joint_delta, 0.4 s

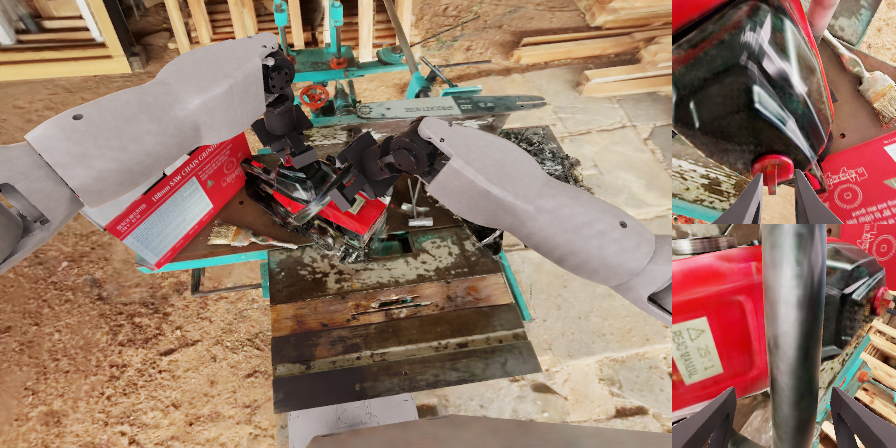R joints -35 -38 52 110 41 -11 66, 565 -28 249, 41 39 -82, 61 55 57, 59. L joints 73 35 -85 -83 -16 -18 83, 638 96 241, -1 0 -100, -39 92 1, 19. Torso joints -38. Base. Head -8 61. Camera 168 54 788, 47 -6 -88, -13 -99 0

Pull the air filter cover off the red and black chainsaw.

R500500500500500499500501 L506500488501501500484502 B500500500 E500501
